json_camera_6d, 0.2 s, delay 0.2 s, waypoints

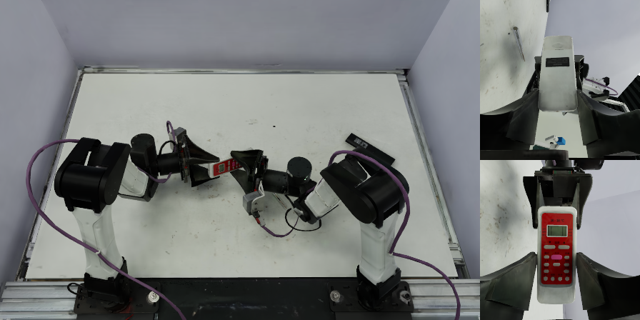R -14 13 964, -97 -17 16, 2 -74 -67, 54. L -69 16 957, 96 -15 22, 4 -74 -68, 54. Camera 939, 0 -51 -86
{"right": {"position": [-0.014, 0.013, 0.964], "rotation": [-0.236, 0.651, -0.722, 0.016, -0.740, -0.672], "gripper": 0.054}, "left": {"position": [-0.069, 0.016, 0.957], "rotation": [-0.260, -0.660, 0.704, 0.036, -0.735, -0.677], "gripper": 0.054}}

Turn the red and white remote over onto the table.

{"right": {"position": [-0.014, 0.012, 0.963], "rotation": [-0.237, 0.651, -0.721, 0.022, -0.738, -0.674], "gripper": 0.075}, "left": {"position": [-0.070, 0.017, 0.958], "rotation": [-0.261, -0.654, 0.710, 0.029, -0.740, -0.672], "gripper": 0.013}}
